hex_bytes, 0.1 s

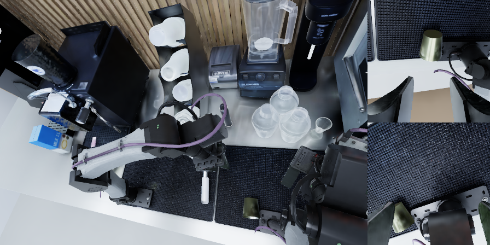R 146 574 78, 24 83 50, 84 8 -54, 87. L -82 591 140, 31 95 8, 95 -31 5, 38. Camera 810, -28 85 44, 95 32 0

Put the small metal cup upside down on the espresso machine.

81C88980574E81C91100275A83F94985A74B8514C8
